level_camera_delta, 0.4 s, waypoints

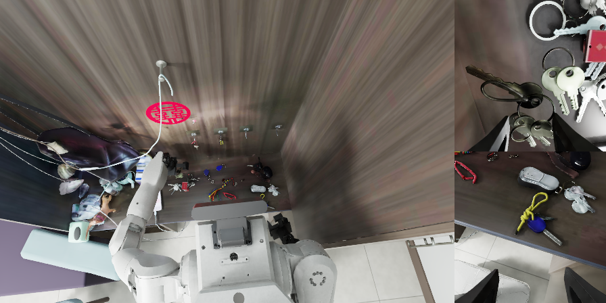R 221 1420 196, -30 66 68, 92 0 40, 59. L -326 1459 478, 8 100 1, -3 1 -100, 39. Camera 1520, -1 93 38, 100 1 0

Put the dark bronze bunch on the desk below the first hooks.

R500500500500500500501 L604500415499501500481
